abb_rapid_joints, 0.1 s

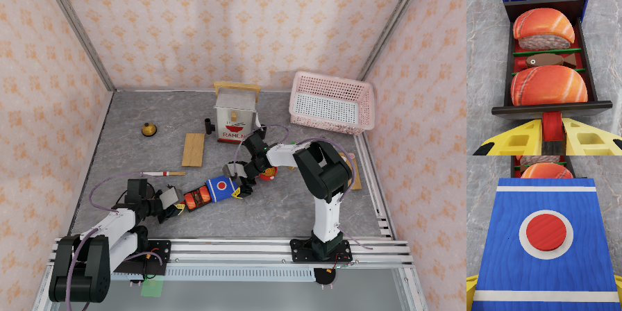R joints 33 113 60 -20 -48 -69, 240 1 27, -26 72 -64, 94 33 0, 78. L joints 3 55 5 -10 45 53, 162 186 21, 32 -71 -63, -91 -41 0, 14. Camera -165 -1 939, 50 -1 -86, 0 -100 1
T_ROB_R: MoveAbsJ [33.5,112.8,59.6,-20.2,-47.9,-68.6], vmax, fine, tool0;
T_ROB_R: g_MoveTo 78.0;
T_ROB_L: MoveAbsJ [3.0,55.5,4.9,-10.2,45.0,52.7], vmax, fine, tool0;
T_ROB_L: g_MoveTo 13.5;

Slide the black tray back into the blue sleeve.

T_ROB_R: g_MoveTo 68.9;
T_ROB_L: g_MoveTo 0.0;
